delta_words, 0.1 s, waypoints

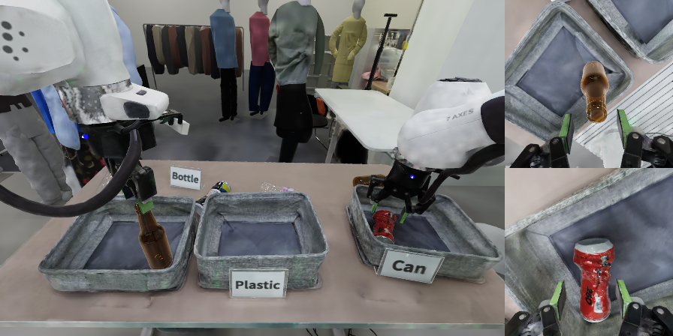R 379 417 416, 0 100 0, 87 0 -49, 63. L -213 286 308, 1 100 0, 78 -1 -63, 56. Camera 494, 1 56 83, 100 -3 0

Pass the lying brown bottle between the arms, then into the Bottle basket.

R right 7 up 38 away 23 tipnear 1 cw 6 close 1 L left 24 up 16 tipleft 1 open 8
